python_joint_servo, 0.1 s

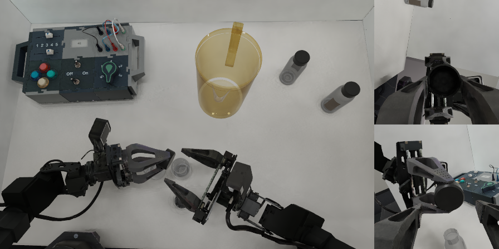R joints 47 4 62 164 66 -159, 230 41 255, 45 89 0, 86 -43 -26, 66. L joints -4 -9 61 83 -73 -141, 243 70 263, 21 -96 -16, 22 -11 97, 40. Camera 165 -3 835, 26 5 -96, 2 -100 -4
right.servo_j([0.822, 0.067, 1.090, 2.859, 1.160, -2.782])
right.gripper.move(0.066)
left.servo_j([-0.075, -0.157, 1.064, 1.456, -1.275, -2.454])
left.gripper.move(0.040)

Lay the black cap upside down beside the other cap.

right.servo_j([0.656, -0.100, 1.222, 2.686, 1.034, -2.600])
right.gripper.move(0.067)
left.servo_j([-0.049, -0.223, 1.270, 1.219, -1.283, -2.178])
left.gripper.move(0.029)
